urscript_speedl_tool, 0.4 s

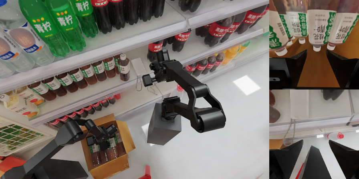R 121 651 446, -12 91 40, 95 0 30, 74. L -256 1010 195, -27 94 22, -91 -18 -37, 54. Camera 1083, -1 86 50, 100 1 0

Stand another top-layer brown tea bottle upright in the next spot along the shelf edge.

speedl(in_tool([0.000, 0.000, 0.000, 0.00, 0.00, 0.00]), a=5) # right
rq_move(36) # right
speedl(in_tool([0.001, -0.002, 0.027, 0.00, 0.00, 0.00]), a=5) # left
rq_move(95) # left
